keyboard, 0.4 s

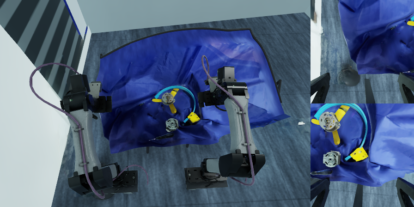R 254 714 438, -7 91 40, 99 1 14, 90. L -258 682 394, -2 88 47, 100 0 4, 90. Camera 992, -1 86 51, 100 1 0

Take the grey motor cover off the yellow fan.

R> a30 f30 w25 k2 q4 l1
